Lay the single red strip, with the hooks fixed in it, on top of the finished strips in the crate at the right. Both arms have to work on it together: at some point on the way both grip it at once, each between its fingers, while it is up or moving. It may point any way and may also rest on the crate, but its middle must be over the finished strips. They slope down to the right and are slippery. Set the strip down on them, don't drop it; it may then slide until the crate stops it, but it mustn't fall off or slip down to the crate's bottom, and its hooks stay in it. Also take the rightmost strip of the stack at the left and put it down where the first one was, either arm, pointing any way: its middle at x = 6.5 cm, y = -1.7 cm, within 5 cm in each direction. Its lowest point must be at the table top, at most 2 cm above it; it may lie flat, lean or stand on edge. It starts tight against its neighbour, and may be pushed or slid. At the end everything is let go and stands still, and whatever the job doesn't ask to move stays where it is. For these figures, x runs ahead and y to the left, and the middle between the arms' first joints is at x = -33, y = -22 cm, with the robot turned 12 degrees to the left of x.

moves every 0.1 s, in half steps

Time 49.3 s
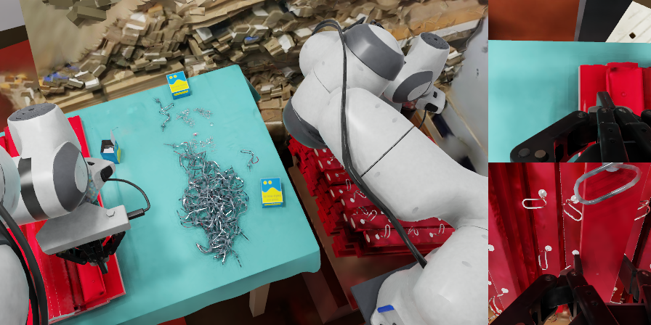C562 R598797420489598481462514591040e539659366 L434730312513589456406497466000e437580265

R494486511 L509490505501502492500
R496490505 L505492504500502494500
L505494504
L503498503
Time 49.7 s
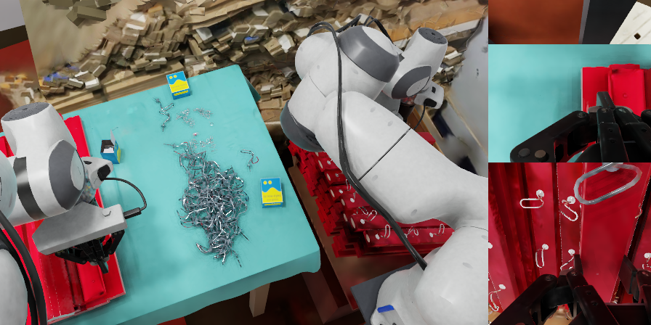C562 R597795421489598481460514591040e537659365 L434729312516588456406500466000e437579264

R503502497 L502500505
R503502497 L502500505
L501502504
hold
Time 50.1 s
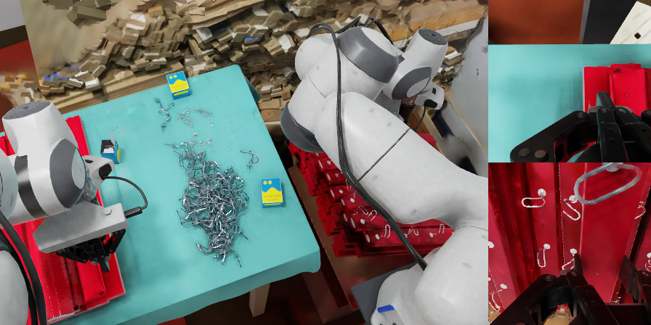C562 R597795420490598480460514591040e537659365 L434728312516588456406500467000e437579264

hold
hold
hold
hold
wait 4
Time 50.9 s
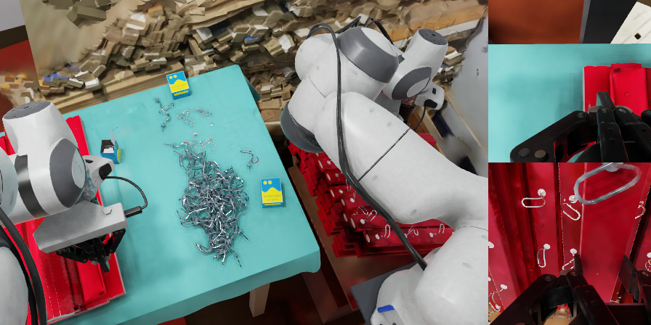C562 R597795420490598480461514591040e537659365 L434729312516588456406500466000e437580264

hold
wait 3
R503520503 L509504475
R507542505 L515510450
R511560506 L525516424
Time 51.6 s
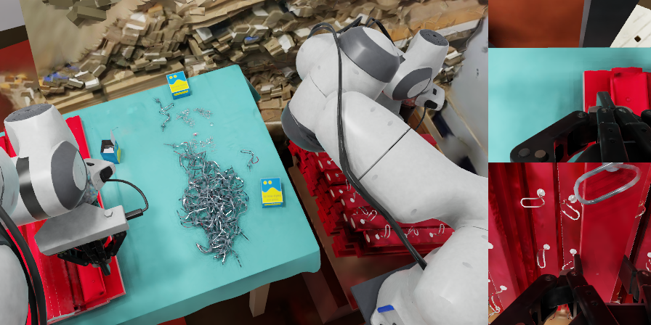C562 R597796420489597481461514591040e538660365 L435730310517587454406500466000e437580264

R514574507e519572507 L531518407
R514568507e514572503 L527514423506500502500
R514566507 L521516433508500503500
R511562506 L517522445509502503500
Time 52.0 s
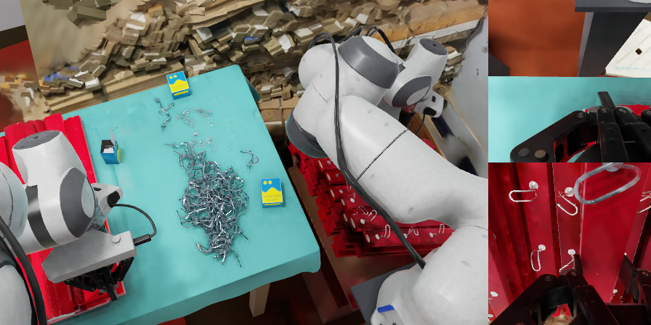C562 R599804421489598481462513592040e540667366 L439733299517586453406500465000e438579262

R508554507 L514530460509502503500
R508548507 L509536474508502503500
R506542506 L507534486508502503500
R506536506 L505532491506502500500
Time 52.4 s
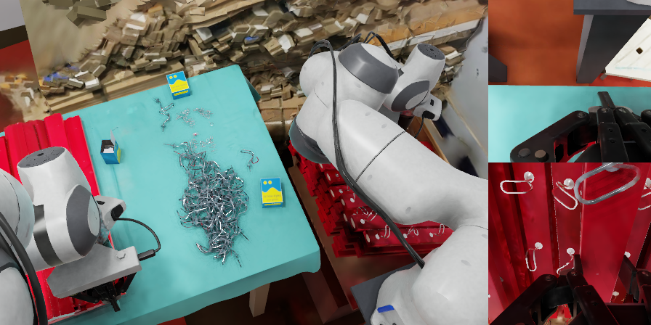C562 R600809421489597481461514591040e541671367 L440737296516587454406499465000e438579262

R502528505 L506526494
R501524504 L506518494
R499520504 L501512509
R499518504 L494508523
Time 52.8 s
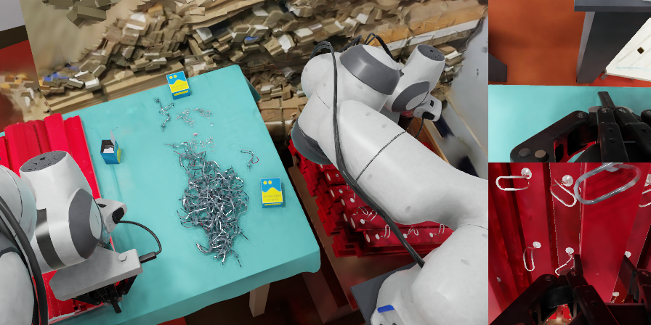C562 R601810422489597481461514591040e542672367 L440739296517587454406499465000e438580265

R499516502500500500540 L489506538
R499516502500500500540 L485506550
R502514501500500500540 L480506552
R502512501500500500540 L475506553
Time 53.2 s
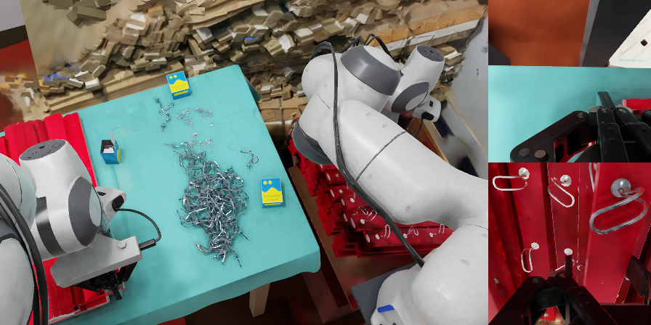C562 R600811422489597480461514591061e543673367 L439739303517588457407501464000e437580268

R502508501500500500531e498514495 L470504549
R500506500501500498522e496512494 L468504548
R502480501501498498513 L469504540
R502456501 L471504534497506501500
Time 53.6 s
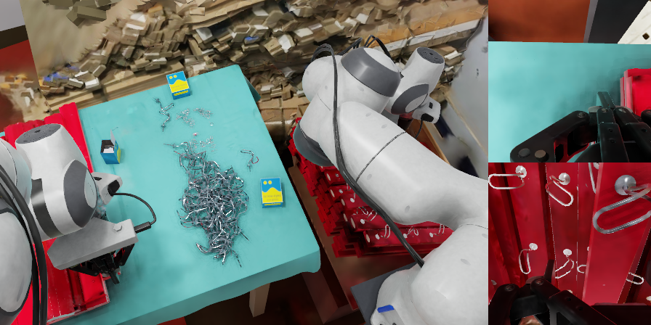C562 R601812422489597481461513591088e543674367 L437739310518589457407501464000e435582272

R503424503 L476504521497506501500
R500398500 L481504510497506501500
R494394492 L482502502499506504500
R493372485 L483470500499506504500
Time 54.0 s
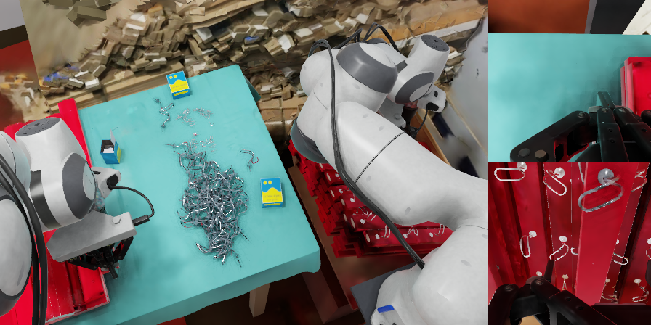C562 R602803426490598483461512591088e541670366 L436739312518588456407501464000e434583274

R490356480 L483436500
R492356476e454414475 L474424525502504505514
R490362475496500505500e456420474 L464422549508504507506
R489382471496498505500 L457432557510504508500
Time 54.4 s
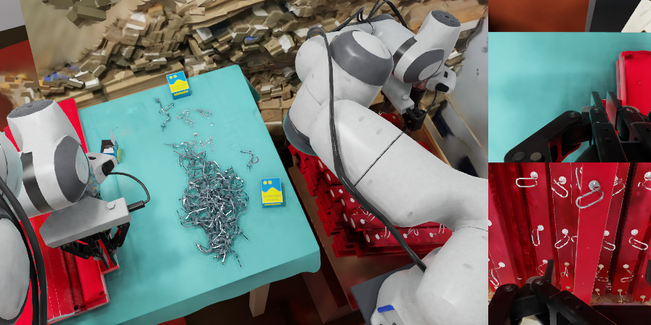C562 R603785428490598483462512592088e537661365 L435731317518589457406502465008e435581270

R490408467495498502500 L453456566512502508504
R493426466495498502500 L451476572512502508508
R492434468495496502500 L449490578509502510505
R492450468495498502500 L459498558506504508500
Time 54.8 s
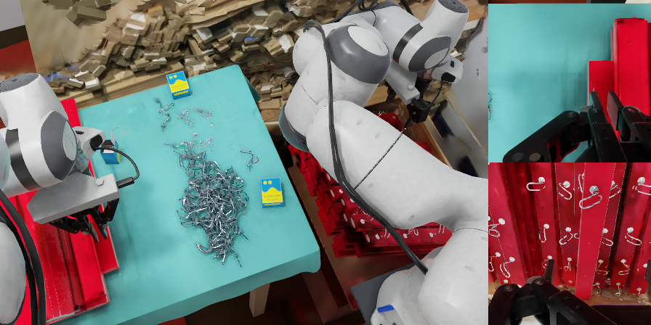C562 R603776428490598482462513592088e535657363 L430726328516592463406502465014e435581269

R492462470 L459506562506504508507
R490472469 L458510570506502508508
R492476470497496503500e484488486 L453510585509502510506
R491478471497496503500e484490486 L459510568507502509500
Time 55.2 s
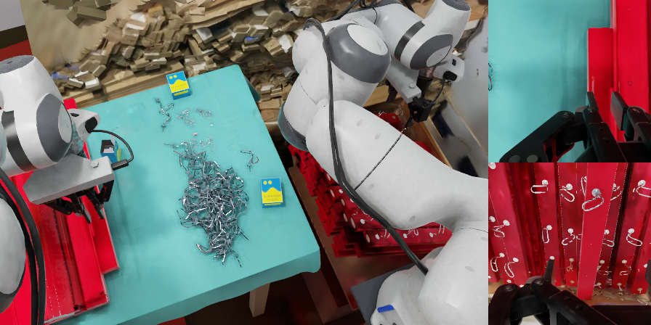C562 R602774426490598482462513592088e534655363 L426726338514593467406502466021e433583274

R493480478 L456512571507502509507
R495486485 L455512575509502510507
R496492492 L450512588511500510506
R499496497 L458510570509500510500
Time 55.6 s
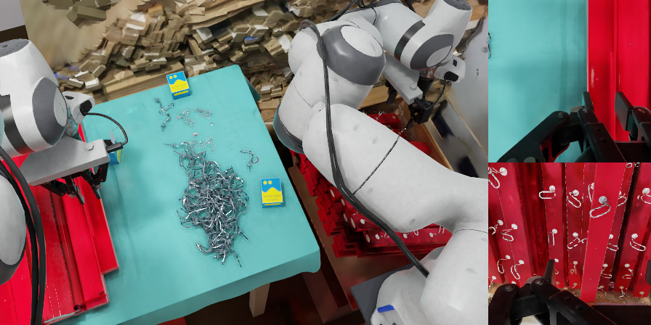C562 R601772424489598481461513591088e532654361 L422727349513595471406502466029e431585279

L458512572509500510508
L456512578509502510507
R503502503 L449510590511502510507
R501502503 L456510571509502510500
